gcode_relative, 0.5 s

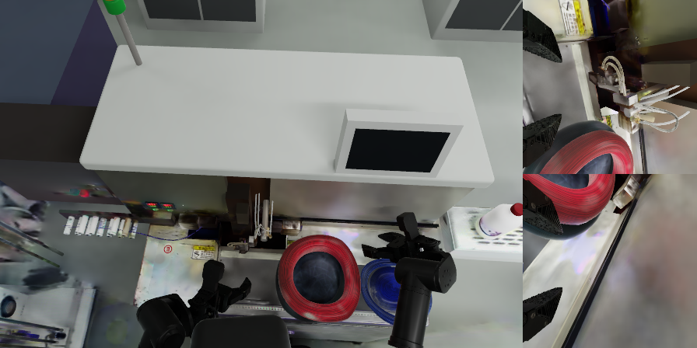R 441 -412 140, 45 44 -78, 47 -86 -22, 77. L 331 41 186, 58 -33 -74, -36 -92 13, 76. Camera 75 -40 1342, 47 -1 -88, -2 -100 -1

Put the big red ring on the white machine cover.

T1 G91 G1 X1.7 Y0.6 Z-2.3 A0.3 B0.1 C0.3 S76.2
T2 G91 G1 X3.2 Y-6.4 Z0.7 A-0.1 B0.5 C-0.5 S76.2
